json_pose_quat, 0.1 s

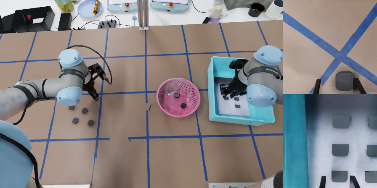R 499 -403 39, 0 0 -100, -10 -99 0, 34. L 535 266 26, 0 0 -100, -80 -60 0, 42. Camera 167 -10 806, 42 4 -91, -2 -100 -5
{"right": {"position": [0.499, -0.403, 0.039], "rotation": [0.001, -0.999, 0.051, 0.000], "gripper": 0.034}, "left": {"position": [0.535, 0.266, 0.026], "rotation": [0.001, -0.894, 0.449, 0.003], "gripper": 0.042}}

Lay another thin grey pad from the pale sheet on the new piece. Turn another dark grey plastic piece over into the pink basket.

{"right": {"position": [0.496, -0.407, 0.029], "rotation": [0.001, -0.999, 0.051, 0.002]}, "left": {"position": [0.535, 0.267, 0.026]}}
